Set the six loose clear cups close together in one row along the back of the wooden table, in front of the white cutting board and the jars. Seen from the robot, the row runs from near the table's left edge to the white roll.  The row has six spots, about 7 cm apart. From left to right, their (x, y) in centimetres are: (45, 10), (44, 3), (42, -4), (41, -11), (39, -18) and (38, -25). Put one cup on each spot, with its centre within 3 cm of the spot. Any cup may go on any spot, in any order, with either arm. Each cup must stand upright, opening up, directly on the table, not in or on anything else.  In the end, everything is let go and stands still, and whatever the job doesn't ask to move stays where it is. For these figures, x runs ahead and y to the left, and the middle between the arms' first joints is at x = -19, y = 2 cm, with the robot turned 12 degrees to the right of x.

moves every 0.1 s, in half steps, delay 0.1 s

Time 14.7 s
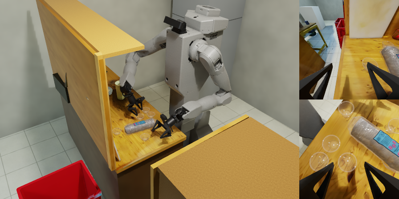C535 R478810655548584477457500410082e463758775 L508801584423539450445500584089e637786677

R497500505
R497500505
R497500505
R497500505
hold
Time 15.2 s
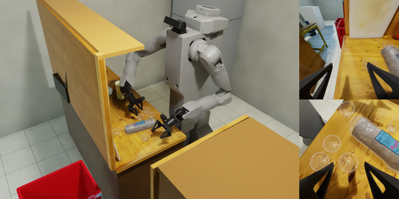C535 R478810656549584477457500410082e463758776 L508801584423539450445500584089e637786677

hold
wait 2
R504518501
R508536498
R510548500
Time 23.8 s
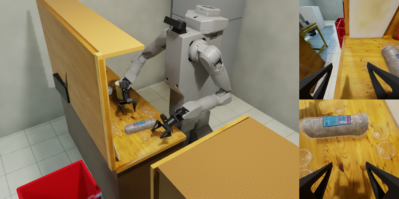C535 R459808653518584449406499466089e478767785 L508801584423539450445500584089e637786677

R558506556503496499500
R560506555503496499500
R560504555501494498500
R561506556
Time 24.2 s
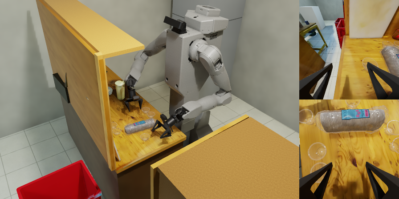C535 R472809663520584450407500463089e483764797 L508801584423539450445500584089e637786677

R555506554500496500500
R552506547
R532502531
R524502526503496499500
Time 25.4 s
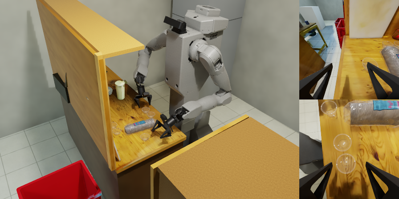C535 R488810677521584451409500460089e490757811 L508801584423539450445500584089e637786677

R509498511
R506498506
R502498504
hold
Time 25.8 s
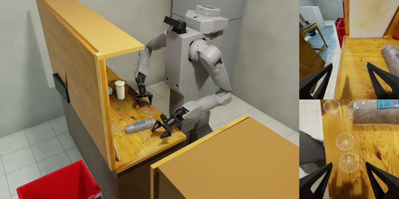C535 R489810678522585451409500460089e491756812 L508801584423539450445500584089e637786677

hold
R498498503
R498498503
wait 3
R501516496
R504534491
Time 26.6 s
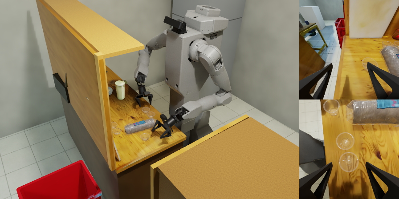C535 R489810678521584451409500459089e491756812 L508801584423539450445500584089e637786677

R503546492
R503546492
R502534494
R501526498
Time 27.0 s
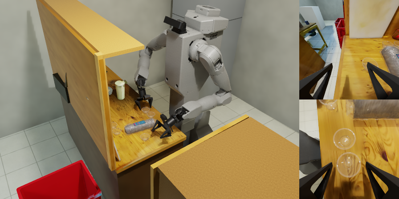C535 R489819678521585451409500460089e492758811 L508801584423539450445500584089e637786677

R502512497498498499468
R501506498500498500468
R501502498500500500481
hold
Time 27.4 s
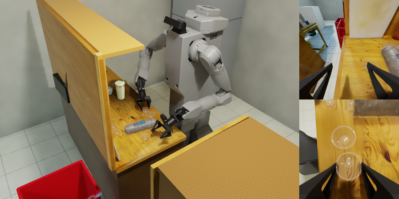C535 R489820678522584451409500459062e493759811 L508801584423539450445500584089e637786677

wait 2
R501498498501500498506
R501494498
R501478498
R500466500
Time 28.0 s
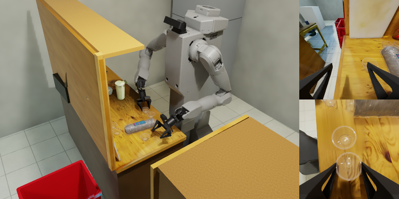C535 R490820678522585452409501459062e493759811 L508801584423539450445500584089e637786677

R499458497
R497460501
R498478503
R498492503
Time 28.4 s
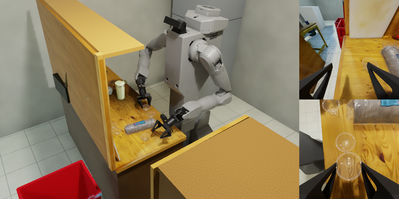C535 R490812677522584450409500459062e492758811 L508801584423539450445500584089e637786677

hold
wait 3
R483500496502502501500
R470500487500504500500
R447500474499508502500
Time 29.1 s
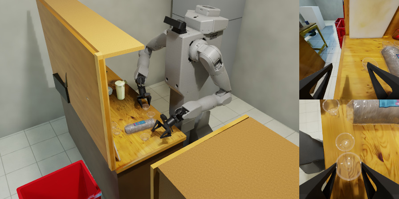C535 R489812677522585451409501459062e491758810 L508801584423539450445500584089e637786677

R433498467499510502500
R451496469497506501500
R449494468497506501500
R442496468498508499500
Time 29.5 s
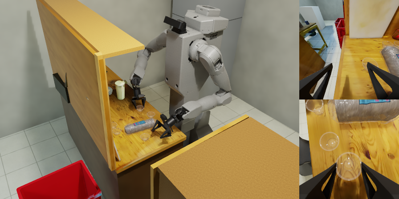C535 R477813673519585450407500464062e488760806 L508801584423539450445500584089e637786677

R430498460498510499500
R454496471499508502500
R456494473499506502500
R450496471498508499500
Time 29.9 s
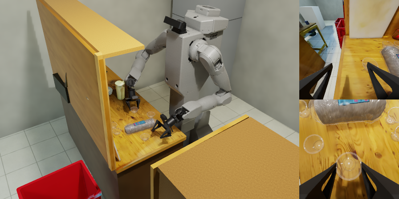C535 R467812668516585450405500469062e485763800 L508801584423539450445500584089e637786677

R431498463498510499500
R451496472499506502500
R455494470499506502500
R448496467497508501500
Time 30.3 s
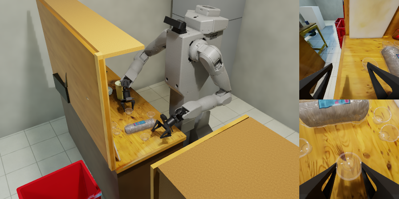C535 R456812663514585449403500474062e482765794 L508801584423539450445500584089e637786677

R434502462498510499500
R456496473500506500500
R456494473499506502500
R448496467497508501500
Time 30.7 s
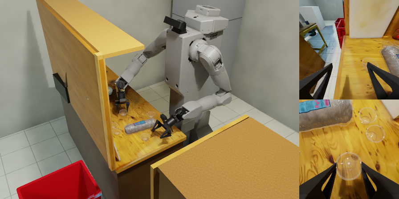C535 R445812658510585448402500480062e478767786 L508801584423539450445500584089e637786677

R434502462498510499500
R456496473e478500468
R457492471499504502500
R448494467499506502500
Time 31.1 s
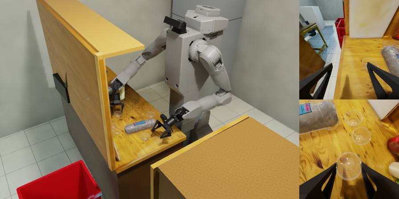C535 R435812652509584447401500484062e475768779 L508801584423539450445500584089e637786677

R436500469499510502500
R444500465499508502500
R456504468497506501500
R460508473499506502500
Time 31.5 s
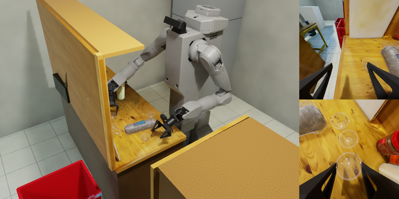C535 R423813648505585447400500491062e472768773 L508801584423539450445500584089e637786677

R478506483
R489512488
R495518489
R494520491
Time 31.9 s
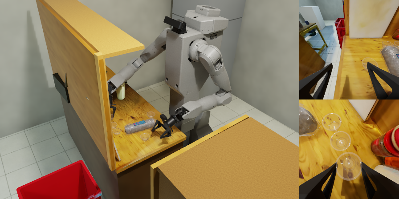C535 R420815646504585447400500493062e471769770 L508801584423539450445500584089e637786677

R497518491
R498512492
R500512493
R502514494
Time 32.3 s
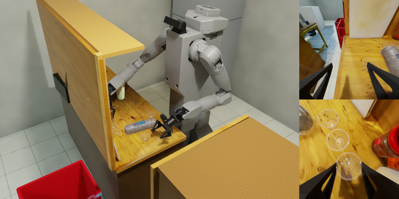C535 R419819646504585447400500493062e471769768 L508801584423539450445500584089e637786677

R501514496
R503510495
R502506494
R503504495500500500521
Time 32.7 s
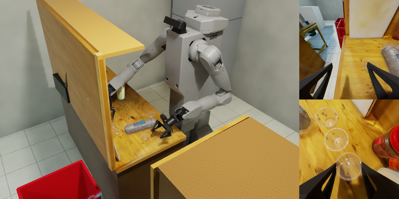C535 R419820646504585447400500493062e472770768 L508801584423539450445500584089e637786677

R503502495500500500521
R503500495500500500514
R503500495
R503500495
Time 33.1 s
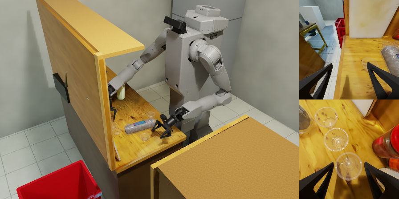C535 R419820645504585447400500493081e472770768 L508801584423539450445500584089e637786677

R503502495
R503502495
R502500497
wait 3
R501488498499500502508 L494504506498512492500
R501474498499500502508 L486506510497526483500
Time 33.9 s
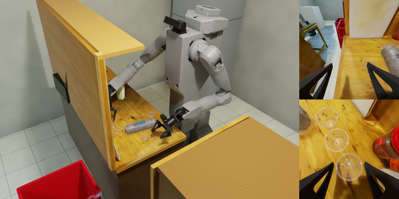C535 R419820645504585447400500493085e472770768 L508802585423540451446500584089e638786674

R503448502500498500505 L484506509494532477500
R504430505 L483500500491532477500
R508428524 L483500500492528480500
R518436538 L482498505494526484500
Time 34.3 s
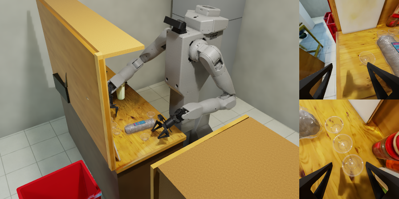C535 R421809645504584446400500492089e471768771 L505803587421551467467510594089e642786659

R529456543 L486498503495522487500
R540478551 L488500504495520487500
R546484557 L488504504496522485500
R545484559 L489504502496522485500
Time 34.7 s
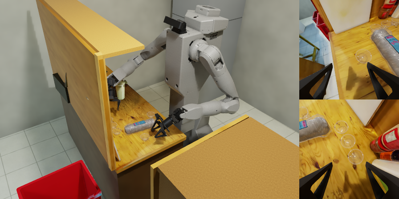C535 R427801652504584446400500492089e471765779 L503804589421557476481513597089e644785646

R543486561 L487500498494522484500
R546486560 L484502502493526481500
R537492545 L487500501495520487500
R531496540e510474550 L488498492493520486500
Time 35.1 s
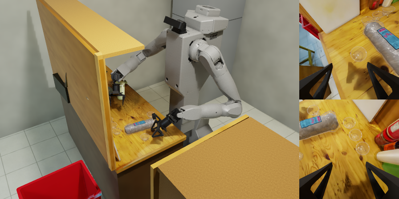C535 R435797663504584446400500492089e476762791 L500805592425566489499516599089e644783631

R528492541e509470552 L487504501495526482500
R526486540 L481504507495532479500
R518492534 L481498492490530479500
R512500518 L481496489490530479500
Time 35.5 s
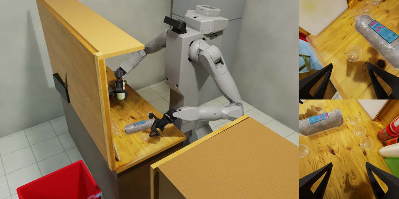C535 R440795669504584446400500492089e478758798 L498807595433575501520517597089e641778614

R507502507 L480496494492530480500
Re490484508 L481496492492530480500
Re486480510 L481496489490530479500
R495496504 L480496491490530479500
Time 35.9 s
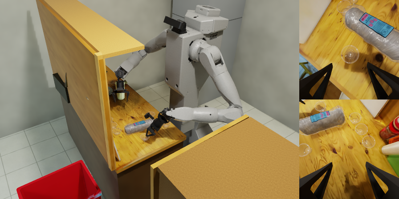C535 R442796671505585447400501492089e478757800 L496809597446584512543515589089e633771595

R492494502 L478496493490532479500e434458419
R497496501 L477496494491536477500e428458425
L475496495491538477500e419460431
Re488482507 L478492490492526483500e439472451
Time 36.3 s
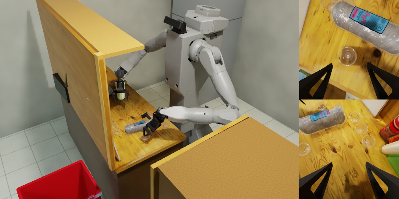C535 R442796671505585447400501492089e477755801 L493811599462591518562510577089e622765582

Re486478507 L478492490494526484500e439474459
R494496501 L477492492493524486500
R491494499 L478492490492520490500
R498496499 L479492495495520489500
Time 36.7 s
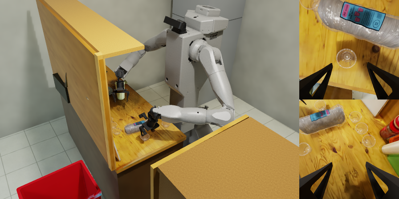C535 R442796671505585447400501492089e475753802 L492811599475595520574505567089e613761576

Re488482507 L481494499496522488500
Re486478507 L479494498495518489500
R494496501 L481490497498510496500
R490492500 L489492495
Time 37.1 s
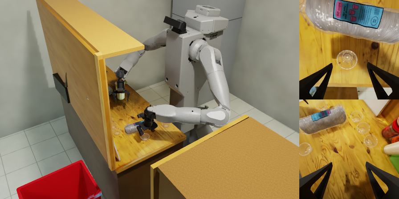C535 R442796671505585447400501492089e474751802 L489811599486597520583500556089e605758572

R496496499 L497498498
hold
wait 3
L494514498
L489530498
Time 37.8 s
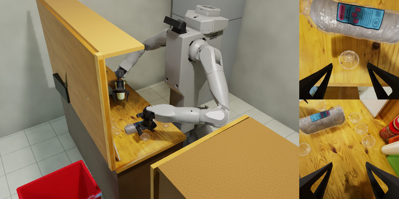C535 R442796671505585447400501492089e473750803 L489812599487597520583500556089e603759573

L492542502
L495544504
L499534504
L506530506
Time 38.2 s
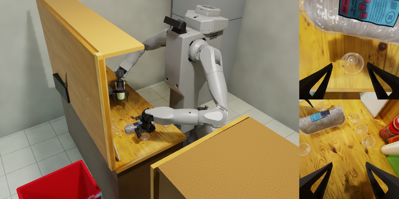C535 R442796671505585447400501492089e473750803 L487817598486597520583500555089e602760574

L506518506500500500468e504516515
L502512504500500500468e504514512
L503508507500498500482
L502506504
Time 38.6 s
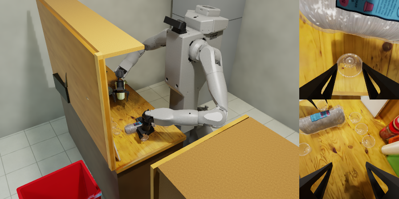C535 R442796671505585447400501492089e473750803 L487820598486597519583501556062e602762576

L504506505
L506506506
L506502506501500498506
L505498503
L503484502
L503468502
L501462503
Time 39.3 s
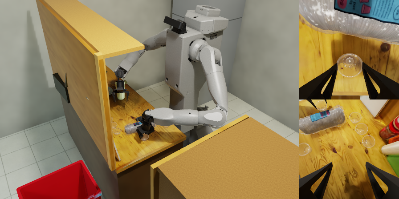C535 R442796671505585447400501492089e473750803 L487819599487597520583500556062e602762575

L498458496
L499474494e500500500
L499488497e502506504
hold
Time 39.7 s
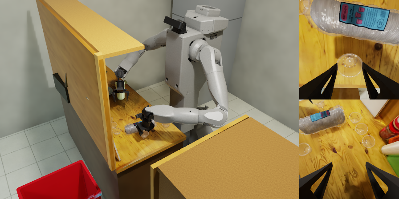C535 R442796671505585447400501492089e473750803 L487811598486597519583501556062e602760574

L506510509
L506508509
L504504505
hold
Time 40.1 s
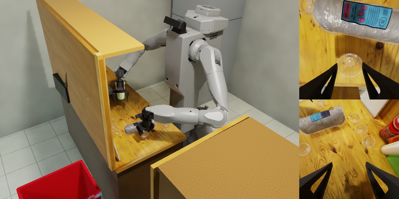C535 R442796671505585447400501492089e473750803 L487812598486597519583501556062e601761574

hold
L488500492500506500500
L475498483500512500500
L451494472500518500500
L430482460499522502500
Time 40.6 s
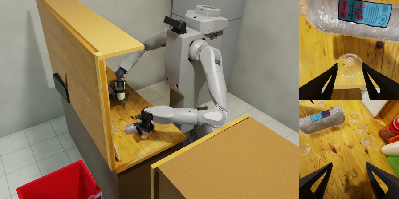C535 R442796671505585447400501492089e473750803 L485814597490597522587498549062e598760574

L437478465498516503500
L433480481499518504500
L428490495501524503500
L417494497499524502500
